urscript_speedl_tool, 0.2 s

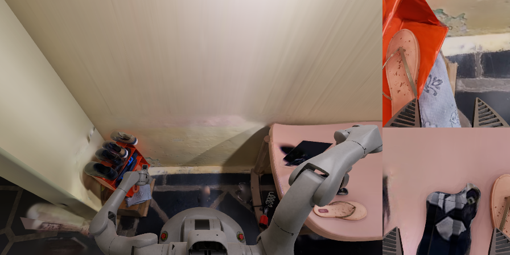R 690 838 403, 32 95 0, 15 -5 -99, 119. L -388 1293 600, -17 91 38, 99 17 2, 74. Camera 1655, -2 75 66, 100 3 0

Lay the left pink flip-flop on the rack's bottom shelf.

halt
